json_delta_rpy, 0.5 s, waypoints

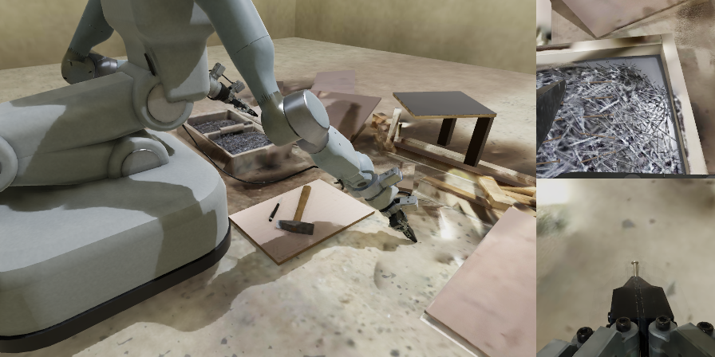R 483 -523 9, 39 -55 -73, -84 -55 -4, 1. L 415 226 226, 79 -9 -61, -14 -99 -3, 101. Camera -360 -881 685, 53 69 -50, 79 -61 0

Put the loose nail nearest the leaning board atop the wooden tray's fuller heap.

{"right": {"position": {"x": -2.7, "y": 22.6, "z": 64.4}, "rotation": {"roll": 0.2, "pitch": 0.2, "yaw": 0.0}, "grip": 0.00}, "left": {"position": {"x": -2.2, "y": 24.8, "z": 80.2}, "rotation": {"roll": -0.2, "pitch": 0.0, "yaw": 0.1}}}
